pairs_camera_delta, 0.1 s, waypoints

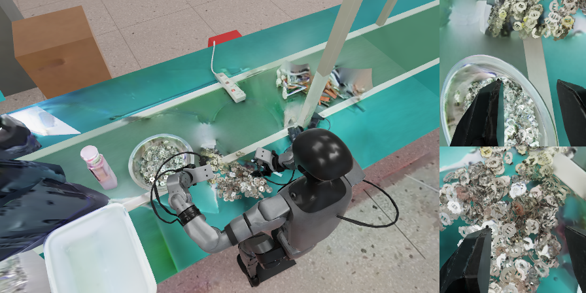R 136 86 1067, -70 23 68, 25 -81 53, 50. L -90 94 978, 23 -10 97, 26 96 4, 36. Camera 1050, 0 -54 -84

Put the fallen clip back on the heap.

R: position x=+0 y=-1 z=-2 rotation rx=+0.3 ry=-0.1 rz=+0.1 grip=-1 | L: position x=+0 y=+0 z=+0 rotation rx=+0.2 ry=+0.1 rz=+0.4 grip=+1
